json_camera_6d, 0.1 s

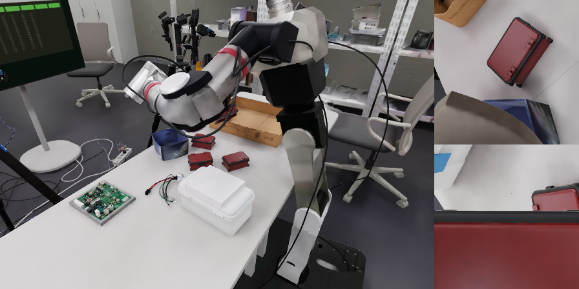R 35 -151 1202, 10 97 -21, -6 21 98, 73. L -155 -138 1046, 30 22 93, 32 89 -32, 45. Camera 745, 0 -85 -53
{"right": {"position": [0.035, -0.151, 1.202], "rotation": [-0.993, 0.087, -0.080, -0.060, 0.212, 0.975], "gripper": 0.073}, "left": {"position": [-0.155, -0.138, 1.046], "rotation": [0.901, -0.387, -0.195, 0.315, 0.894, -0.318], "gripper": 0.045}}

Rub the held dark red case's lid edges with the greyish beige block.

{"right": {"position": [0.018, -0.173, 1.174], "rotation": [-0.982, -0.054, -0.181, -0.184, 0.473, 0.861], "gripper": 0.032}, "left": {"position": [-0.154, -0.194, 1.065], "rotation": [0.941, -0.128, -0.314, 0.129, 0.992, -0.018], "gripper": 0.000}}
